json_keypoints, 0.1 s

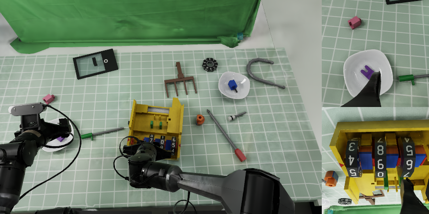R 223 34 107, 53 -5 -84, 11 99 1, 24. L 264 325 197, 64 8 -76, 12 -99 1, 76. Camera -1 -1 860, 44 0 -90, 0 -100 0
{"right": {"points": [158.5, 41.0, 208.6, 220.1, 12.5, 107.2, 225.1, 56.3, 107.5]}, "left": {"points": [187.0, 316.1, 288.5, 269.9, 277.5, 197.1, 258.0, 373.0, 196.6]}}

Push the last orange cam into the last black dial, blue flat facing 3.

{"right": {"points": [160.5, 36.2, 210.1, 221.4, 8.7, 108.1, 227.6, 51.4, 109.5]}, "left": {"points": [196.0, 312.1, 294.7, 276.0, 280.2, 202.6, 269.1, 357.7, 202.6]}}
